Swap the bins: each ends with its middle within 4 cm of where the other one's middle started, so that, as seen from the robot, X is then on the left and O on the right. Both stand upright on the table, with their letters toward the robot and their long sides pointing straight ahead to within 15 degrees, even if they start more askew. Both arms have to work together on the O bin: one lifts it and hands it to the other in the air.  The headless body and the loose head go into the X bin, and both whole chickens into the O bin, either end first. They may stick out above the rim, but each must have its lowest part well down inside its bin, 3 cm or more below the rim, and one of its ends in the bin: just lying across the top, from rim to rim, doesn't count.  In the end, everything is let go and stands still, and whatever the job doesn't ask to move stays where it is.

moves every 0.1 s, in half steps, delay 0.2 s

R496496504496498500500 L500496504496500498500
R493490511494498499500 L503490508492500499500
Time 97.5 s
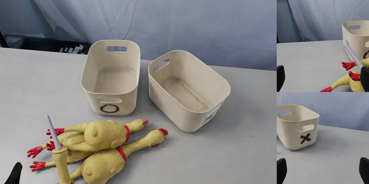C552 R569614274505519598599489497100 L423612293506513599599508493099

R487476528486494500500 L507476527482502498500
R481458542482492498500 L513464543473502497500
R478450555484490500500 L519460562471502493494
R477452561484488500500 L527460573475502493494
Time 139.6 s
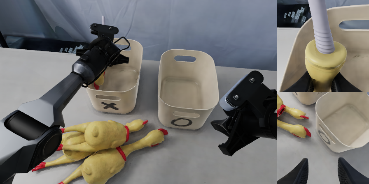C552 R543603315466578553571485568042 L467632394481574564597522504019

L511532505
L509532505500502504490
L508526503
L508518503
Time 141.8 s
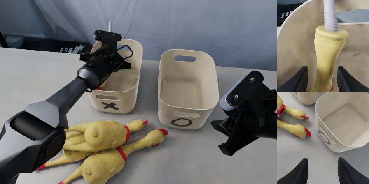C552 R543603315466578553571485568042 L468638394480573565597524502038

L498496500
L502488496498504500500
L503478490496508502500
L506462469493520505500
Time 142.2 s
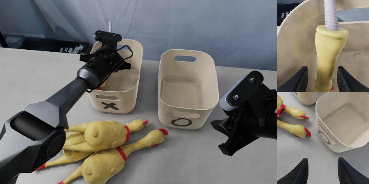C552 R543603315466578553571485568042 L468638394480573565597525502038

L510452448487530508500
L512446430483538510500
L515444420483542510500
L515450418483542510514
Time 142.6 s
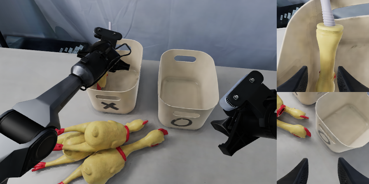C552 R543603315466578553571485568042 L468632389484576563595528491038

L517456418483540508514
L516468434487532506507
L514472432487532506512
L511474424485532508511
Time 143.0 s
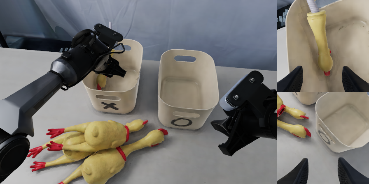C552 R543603315466578553571485568042 L470623376493581559589532467051

L510480430487528508506
L509482424485530508512
L508486416485532508511
L505490425485528508505
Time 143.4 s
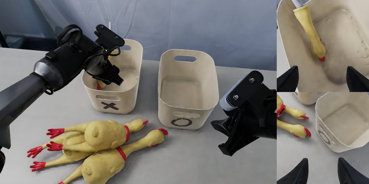C552 R543603315466578553571485568042 L472618366499584555581533451065

L509496420485530508512
L510502414483532508512
L509504422485528508506
L509510420485530508508
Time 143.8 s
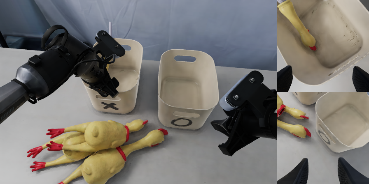C552 R543603315466578553571485568042 L473616354504587549570533436081

L510514414485532508508
L507516423485528508500
L509516424485528508500
L508516429485526508500
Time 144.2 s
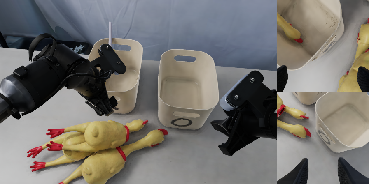C552 R543603315466578553571485568042 L474617341508590543556531424092

L506516433487526508500
L506514447489520505500
L505512455489518505500
L503510459489518505500
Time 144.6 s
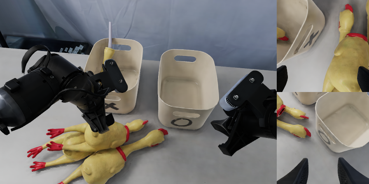C552 R543603315466578553571485568042 L475618331509593537543529415092

L504510461489518505500
L502510466490516503500
L502510468490514503500
L503508470490512503500
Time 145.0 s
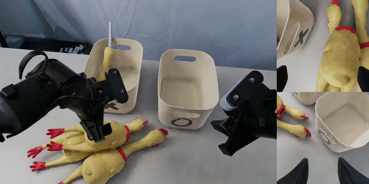C552 R543603315466578553571485568042 L475619327510594533534528410092

L503506473492510503500
L503508475490514503500
L503510475488516503500
L502508480490514503500
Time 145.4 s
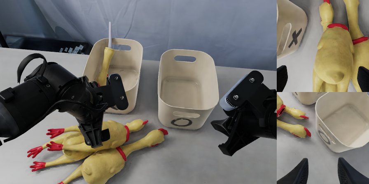C552 R543603315466578553571485568042 L475620324510595530528527408092

L500506484492508503500
L501506488494502501500
L501506490494500501500
L501504490494500501500
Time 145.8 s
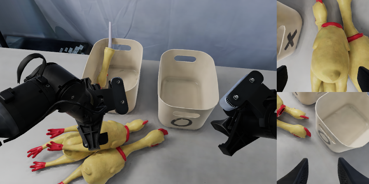C552 R543603315466578553571485568042 L476620322510595528522525406092

L501504490494500501500
L501504492
L502502496
L502502498
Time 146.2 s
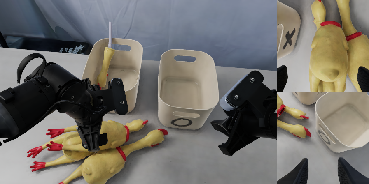C552 R543603315466578553571485568042 L475621321510596527522524405092

hold
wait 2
L502514502494500503500
L504528504489500507500
L507556507481500512500
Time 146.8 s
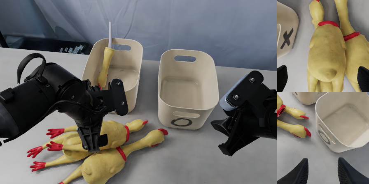C552 R543603315466578553571485568042 L475621321510596525522523405092

L509576509476500517500
L507560507482500514500
L503558506489500509500
L503560508495500505500
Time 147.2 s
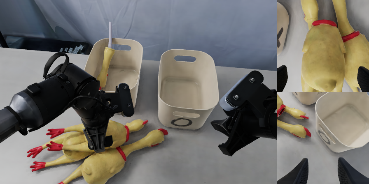C552 R543603315466578553571485568042 L477630322504599516521515403092

L501558508
L501554508
L501536508
L501524508
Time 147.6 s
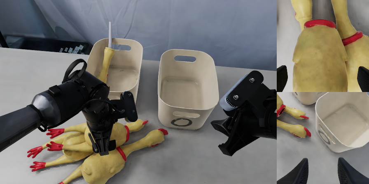C552 R543603315466578553571485568042 L477638322500599511520511403092

L501514506502500498460
L500510504502500500460
L498510502502500500460
L498510500500500500460
